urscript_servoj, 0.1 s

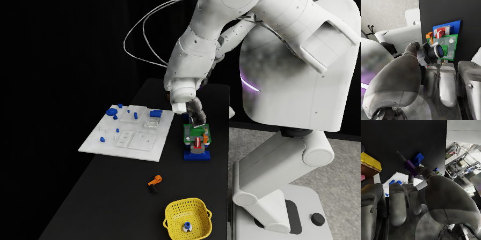R joints 106 -81 -41 105 -99 -3 12, 347 -252 134, -12 36 -93, -97 -23 3, 13, tips -42 -84 194, -41 -104 195, -24 -78 97, -5 -82 91, 16 -87 80. L joints 136 -19 -78 107 -71 -17 27, 310 147 210, -36 13 -92, 54 -78 -32, 62, tips -53 60 200, -52 136 200, -25 77 99, -5 79 94, 14 83 85. Camera 247 833 733, 15 -78 -61, -98 -19 0
servoj([1.8441, -1.4139, -0.7146, 1.8325, -1.7218, -0.0519, 0.2043]) # right
rq_move(220) # right
set_thumb([-0.042, -0.084, 0.194]) # right
set_index([-0.041, -0.104, 0.195]) # right
set_middle([-0.024, -0.078, 0.097]) # right
set_ring([-0.005, -0.082, 0.091]) # right
set_little([0.016, -0.087, 0.080]) # right
servoj([2.3784, -0.3251, -1.3680, 1.8653, -1.2352, -0.3031, 0.4784]) # left
rq_move(87) # left
set_thumb([-0.053, 0.060, 0.200]) # left
set_index([-0.052, 0.136, 0.200]) # left
set_middle([-0.025, 0.077, 0.099]) # left
set_ring([-0.005, 0.079, 0.094]) # left
set_little([0.014, 0.083, 0.085]) # left

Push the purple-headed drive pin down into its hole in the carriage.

servoj([1.7523, -1.3228, -0.6983, 1.7983, -1.4655, -0.2223, 0.3667]) # right
rq_move(255) # right
servoj([2.3682, -0.2245, -1.3207, 1.9411, -1.4493, -0.4108, 0.3827]) # left
rq_move(205) # left
set_little([0.014, 0.083, 0.084]) # left
